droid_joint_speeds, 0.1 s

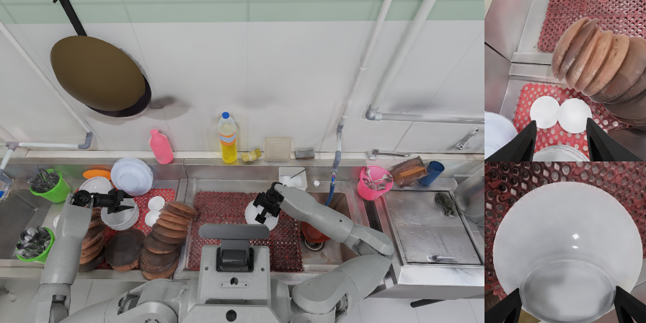R joints -47 -51 61 120 24 2 87, 453 -113 451, 5 16 -99, 46 87 17, 79. L joints -32 67 36 -100 24 -2 80, 442 505 538, 27 -67 -70, -96 -15 -23, 45. Camera -94 -37 1651, 57 3 -82, 2 -100 -2

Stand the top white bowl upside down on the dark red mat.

[-0.08, 0.00, 0.28, -0.11, 0.15, -0.08, 0.22, 0.57, -0.15, -0.08, 0.19, 0.00, -0.51, -0.14, -0.04, 0.49]
